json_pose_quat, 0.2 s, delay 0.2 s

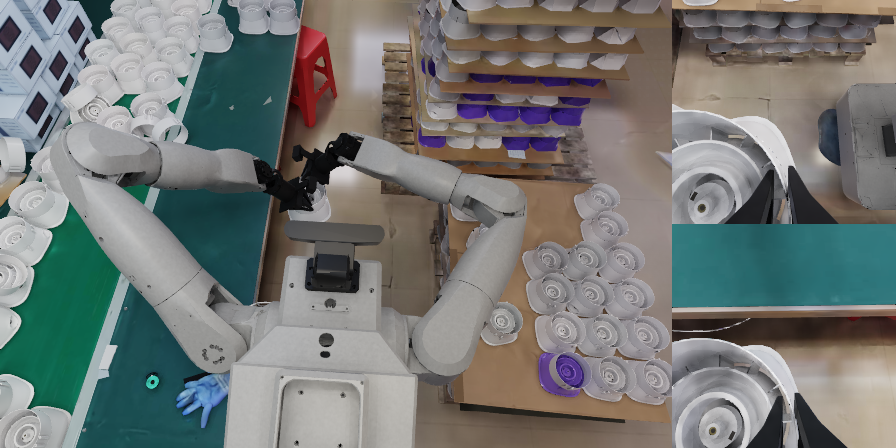R 566 117 432, 1 65 -76, 100 -1 0, 8. L 461 92 426, -1 -65 -76, -100 2 0, 9. Camera -187 -15 1496, 49 2 -87, 5 -100 1
{"right": {"position": [0.566, 0.117, 0.432], "rotation": [0.243, -0.667, -0.661, -0.245], "gripper": 0.008}, "left": {"position": [0.461, 0.092, 0.426], "rotation": [0.246, 0.659, -0.668, 0.242], "gripper": 0.009}}

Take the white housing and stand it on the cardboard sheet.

{"right": {"position": [0.567, 0.116, 0.430], "gripper": 0.000}, "left": {"position": [0.462, 0.091, 0.428], "rotation": [0.246, 0.661, -0.667, 0.242], "gripper": 0.036}}
